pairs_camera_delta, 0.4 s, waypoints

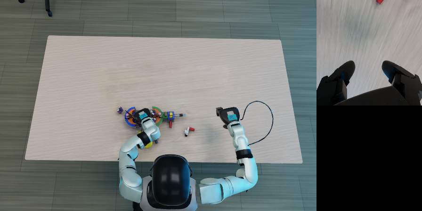R 316 75 1084, -2 29 96, -41 -88 25, 48, tips -13 53 128, -13 109 126, -47 42 56. L -56 89 1184, 17 43 89, -26 -85 46, 0, tips 8 77 122, 8 84 125, 46 40 54. Camera 1200, 1 -30 -95

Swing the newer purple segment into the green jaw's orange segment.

R: position x=+0 y=+0 z=+0 rotation rx=+0.0 ry=+0.1 rz=+0.4 grip=+6 thumb thumb_x=+0 thumb_y=+1 thumb_z=+0 index index_x=+0 index_y=-1 index_z=+0 middle middle_x=+0 middle_y=+0 middle_z=+0 | L: position x=+0 y=+9 z=-1 rotation rx=-0.2 ry=+0.6 rz=+0.7 thumb thumb_x=+0 thumb_y=+0 thumb_z=+0
